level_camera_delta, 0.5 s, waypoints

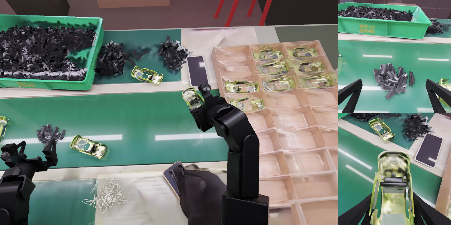R 97 620 309, -39 68 62, 84 -2 54, 52. L -441 684 205, -5 35 94, 100 -3 6, 99. Camera 748, 0 91 42, 100 0 0

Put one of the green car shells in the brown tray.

R635513481497501500459 L500500500500500500499
